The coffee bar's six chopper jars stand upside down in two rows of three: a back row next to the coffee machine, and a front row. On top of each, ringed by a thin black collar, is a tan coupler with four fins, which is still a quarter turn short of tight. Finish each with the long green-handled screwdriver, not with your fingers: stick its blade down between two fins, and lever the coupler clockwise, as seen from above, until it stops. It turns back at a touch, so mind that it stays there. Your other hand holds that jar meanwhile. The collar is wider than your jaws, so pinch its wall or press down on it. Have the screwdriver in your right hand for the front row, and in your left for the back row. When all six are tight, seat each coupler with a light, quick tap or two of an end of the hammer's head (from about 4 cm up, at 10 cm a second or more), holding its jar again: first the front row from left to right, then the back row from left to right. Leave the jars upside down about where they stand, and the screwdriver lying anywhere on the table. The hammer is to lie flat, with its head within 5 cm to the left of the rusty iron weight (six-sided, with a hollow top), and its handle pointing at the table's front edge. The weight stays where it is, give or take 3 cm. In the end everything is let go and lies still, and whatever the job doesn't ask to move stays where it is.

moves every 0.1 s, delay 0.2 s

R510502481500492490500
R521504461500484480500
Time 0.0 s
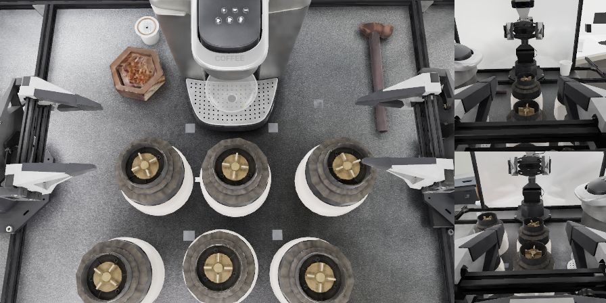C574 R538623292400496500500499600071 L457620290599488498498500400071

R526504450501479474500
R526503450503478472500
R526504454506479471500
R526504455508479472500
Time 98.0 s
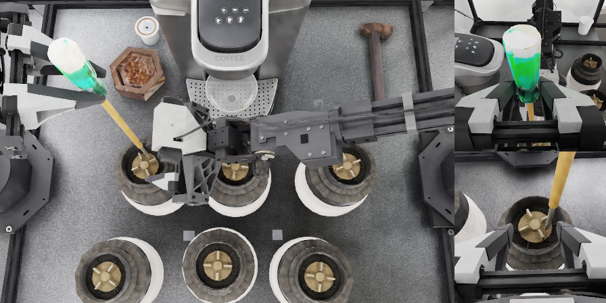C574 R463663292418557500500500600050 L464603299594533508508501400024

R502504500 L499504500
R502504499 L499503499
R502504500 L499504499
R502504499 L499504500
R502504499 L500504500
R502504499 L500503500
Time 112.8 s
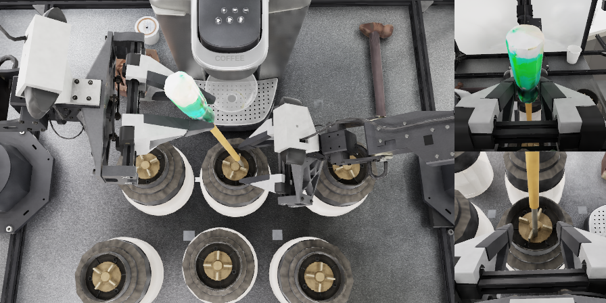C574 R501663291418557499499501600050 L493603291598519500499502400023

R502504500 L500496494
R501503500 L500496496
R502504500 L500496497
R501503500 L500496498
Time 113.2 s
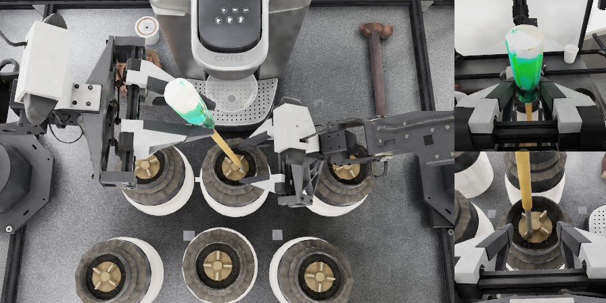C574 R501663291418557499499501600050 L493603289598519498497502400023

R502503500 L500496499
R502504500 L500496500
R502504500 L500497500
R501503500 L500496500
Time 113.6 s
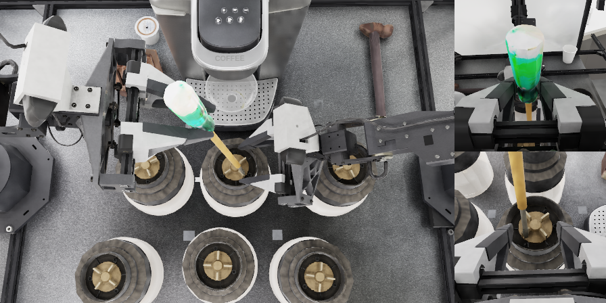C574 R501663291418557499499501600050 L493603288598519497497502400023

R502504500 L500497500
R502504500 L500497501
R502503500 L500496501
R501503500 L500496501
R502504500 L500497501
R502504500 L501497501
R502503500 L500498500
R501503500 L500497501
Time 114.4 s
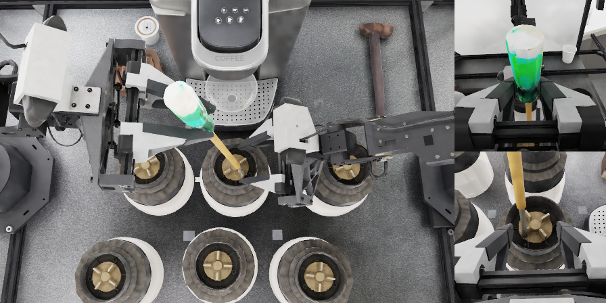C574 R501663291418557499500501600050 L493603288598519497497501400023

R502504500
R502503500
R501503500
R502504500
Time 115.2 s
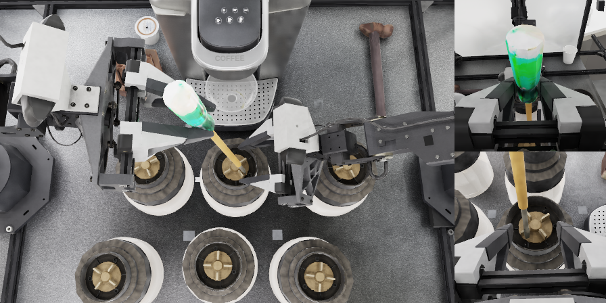C574 R501663291418557499500501600050 L493602288598518497497502400023

R502503500 L493505498
R501503500 L494508499
R501503500 L494508498
R501503500 L494508498
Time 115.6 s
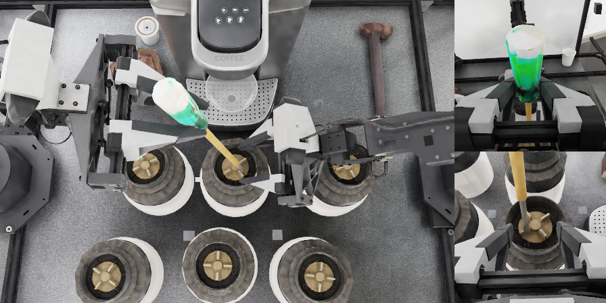C574 R501663291418557499500501600050 L491600288599516497497502400023

R502504500 L494508498
R501503500 L495509499
R502504500 L494509499
R501503500 L494510499
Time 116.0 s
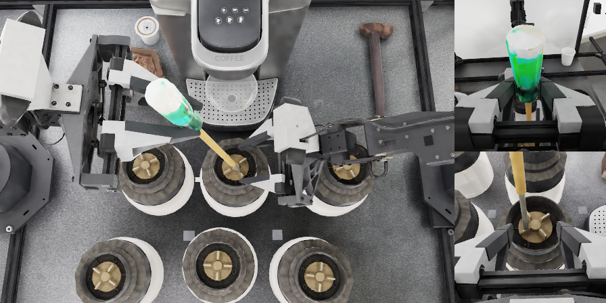C574 R501663291418557499500501600050 L490600288599516497496502400023

R501503500 L495510499
R501503500 L497509498
R502504500 L498509498
R501503500 L499508499
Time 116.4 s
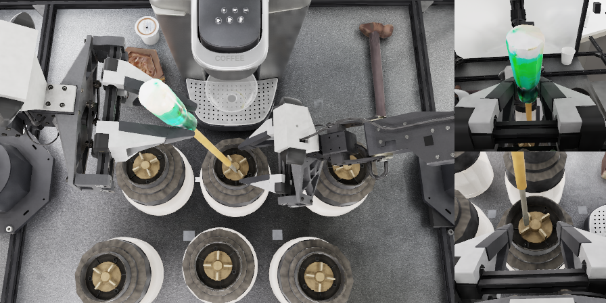C574 R501663291418557499500501600050 L489601288599516497497502400023

R502504500 L499508499
R502503500 L499508499
R502503500 L499506499
R502504500 L499504499
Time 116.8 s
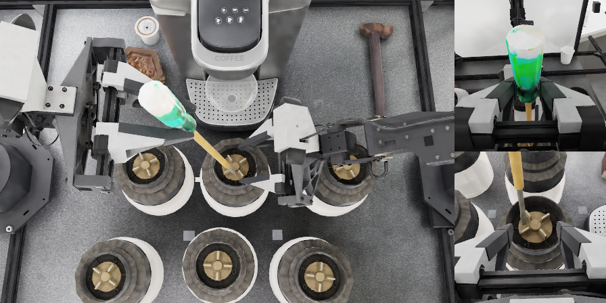C574 R501663291418557499500501600050 L488602288598517497496502400023

R502504500 L500502500
R502503500
R502503500
R501503500
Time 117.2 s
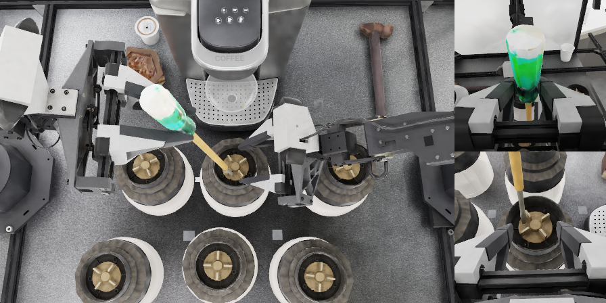C574 R501663291418557499500501600050 L488603287598518497496502400023

R501503500 L499494500
R502504500 L498488500
R501503500 L497482500
R501503500 L497476500
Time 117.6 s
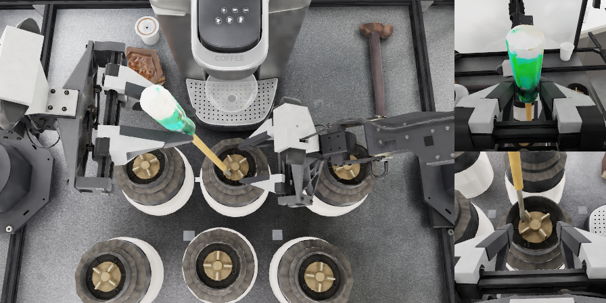C574 R501663291418557499500501600050 L488603287598519497496501400023

R502504500 L501480506500499498490
R502504500 L504486511500498498490
R502503500 L505491514499496499490
R502503500 L506494515499496499490
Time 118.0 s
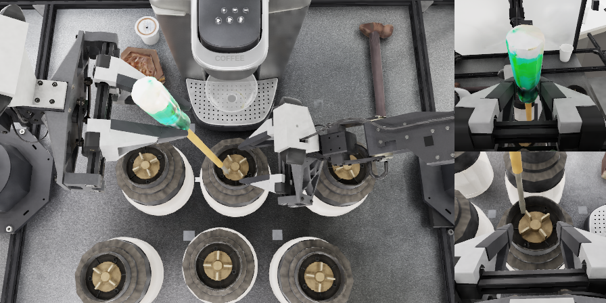C574 R501663291418557499500501600050 L487598288598519497496502400023

R502503500 L506494512500497499490
R502503500 L505494511500497499490
R501503500 L505494511500497499490
R501503500 L505494511500497499490
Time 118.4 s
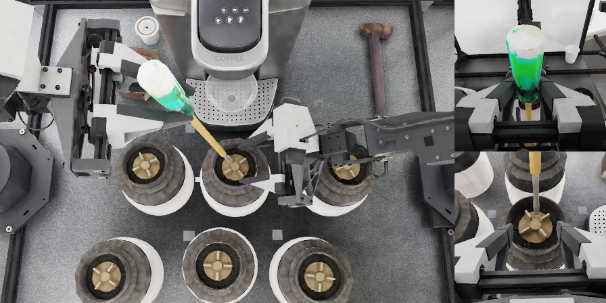C574 R501663291418557499500501600050 L489598292598519500500502400023

R501503500 L505495511499497499490
R501503500 L504494507
R502504500 L503494505
R502504500 L502494504
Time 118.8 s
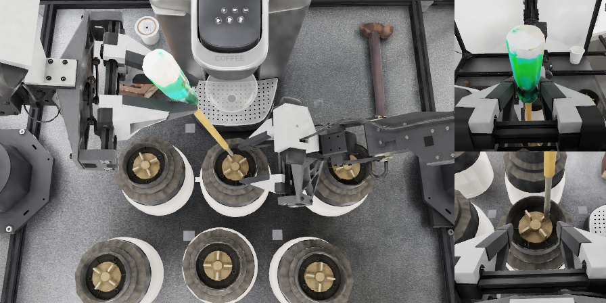C574 R501663291418557499500501600050 L490598294598520502502502400023

R502503500 L502494504
R502503500 L502494503
R501503500 L502494503
R502503500 L501496503
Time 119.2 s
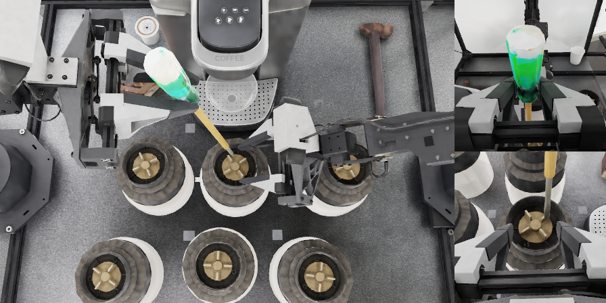C574 R501663291418557499500501600050 L490597294598519502502501400023

R502504500 L500497502
R501503500
R502503500
R501503500
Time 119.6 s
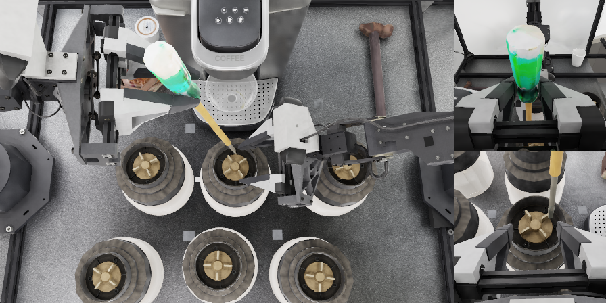C574 R501663291418557499500501600050 L490597295598519503503501400023

R502503500
R502504500
R501503500 L499504498
R502503500 L498510497
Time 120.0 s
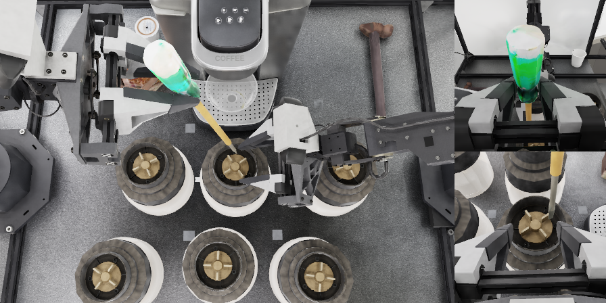C574 R501663291418557499500501600050 L490596295598519503503501400023

R502504500 L498516496
R501503500 L498521497
R502503500 L498519496
R502504500 L498517497
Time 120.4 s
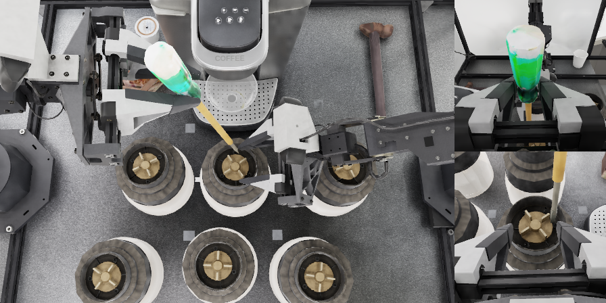C574 R501663291418557499500501600050 L490599295598518504504501400023

R501503500 L498512496
R502504500 L498508496
R501503500 L501506495
R502503500 L505506495500502501490
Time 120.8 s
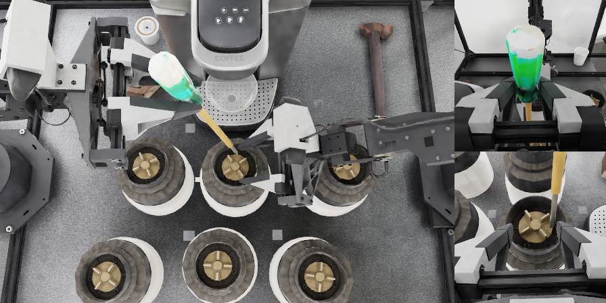C574 R501663291418557499500501600050 L490602295598518504504501400023

R502504500 L506507494
R502503500 L505505493
R502503500 L504501493500502500490
R502503500 L504502491
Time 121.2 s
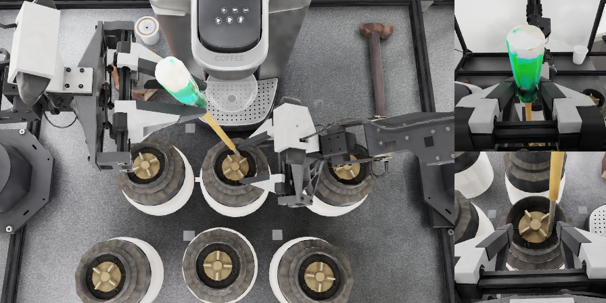C574 R501663291418557499500501600050 L491603295598518503503501400023

R501503500 L503501492
R502503500 L503501492500502500490
R502504500 L502501492
R501503500 L501501492500503501490
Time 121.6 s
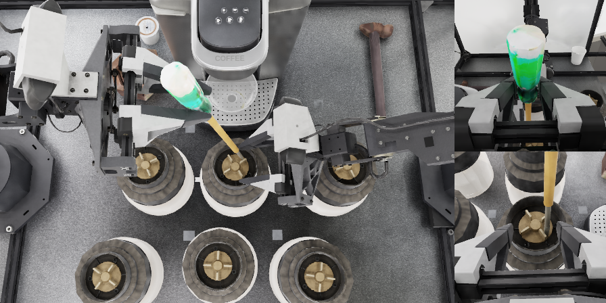C574 R501663291418557499500501600050 L493603293598518502502501400023

R501503500 L500501492
R501503500 L499501493
R502504500 L499501492500502500490
R502503500 L499501490
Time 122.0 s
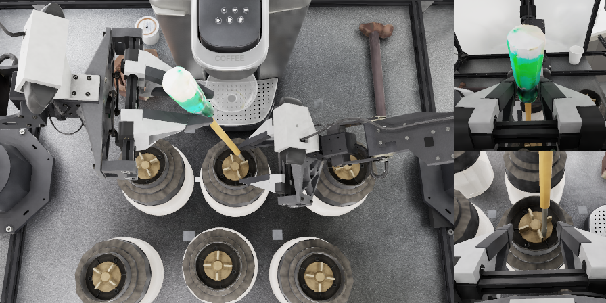C574 R501663291418557499500501600050 L493603292598518501500502400023

R502503500 L499501491
R501503500 L499501493
R501503500 L499501495
R502503500 L499502496
